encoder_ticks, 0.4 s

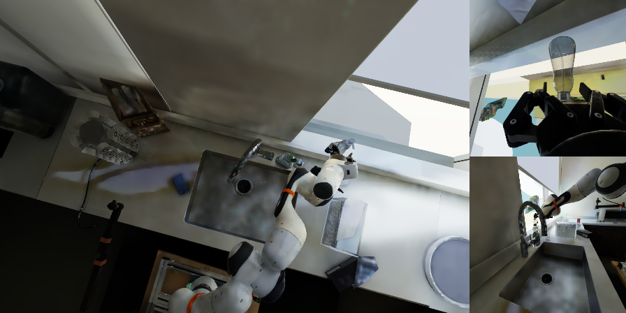R joints -33 52 6 -67 -9 172 2, 828 -446 233, 71 -35 -61, 44 90 0, 71. Camera 449 -28 1356, 19 5 -98, 27 -96 0
1671,2643,2114,1282,1941,4010,2071,71

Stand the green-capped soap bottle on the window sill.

1683,2369,2087,861,1936,4151,2101,82
